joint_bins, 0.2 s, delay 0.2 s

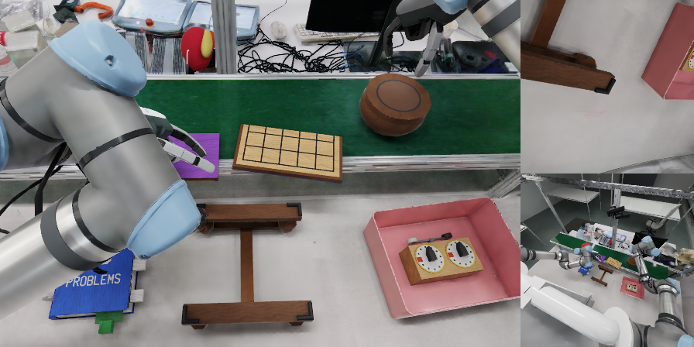R joints 79 -33 75 -237 -125 -104, 767 -407 149, -30 25 -92, 92 32 -21, 81, tips -31 82 209, -28 177 208, -24 122 123, -45 121 109, -64 116 91. L joints -43 -151 -96 89 94 30, 555 39 90, 0 -94 -35, 74 24 -63, 79, tips 37 83 204, 31 176 204, 26 121 120, 47 120 105, 66 113 87. Camera 194 -24 623, 52 -8 -85, -7 -100 5

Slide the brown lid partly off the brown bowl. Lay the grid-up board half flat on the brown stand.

126 126 128 130 130 129 209 128 128 128 128 128 128 128 128 128 128 128 128 128 128 128 149 122 134 134 111 57 136 129 135 126 130 121 127 128 128 128 128 128 128 128 128 128
